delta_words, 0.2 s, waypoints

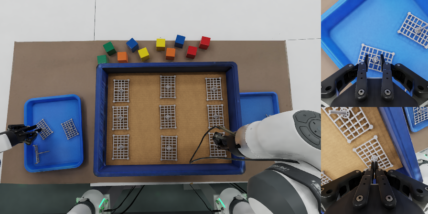R 223 589 -75, -9 98 -18, 88 -1 -48, 4. L -637 812 -18, 23 92 33, 83 -1 -55, 30. Camera 868, 0 99 12, 100 0 0

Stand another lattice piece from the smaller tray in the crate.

R left 1 near 1 tipaway 0 close 4 L right 3 down 5 near 2 tipaway 1 cw 1 close 1
